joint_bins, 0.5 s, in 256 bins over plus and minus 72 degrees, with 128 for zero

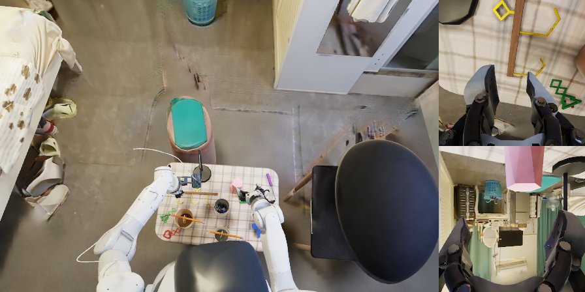R joints -94 -81 77 -104 97 9 -53, 469 -116 150, 66 30 -69, -41 91 0, 94. L joints 62 -67 -50 -69 76 -54 -52, 456 193 78, 13 -21 -97, -98 -18 -9, 34. Camera 77 6 1433, 42 2 -91, 7 -100 2

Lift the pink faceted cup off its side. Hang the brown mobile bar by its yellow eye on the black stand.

128 126 125 136 124 126 135 171 115 126 148 138 123 129 128 67
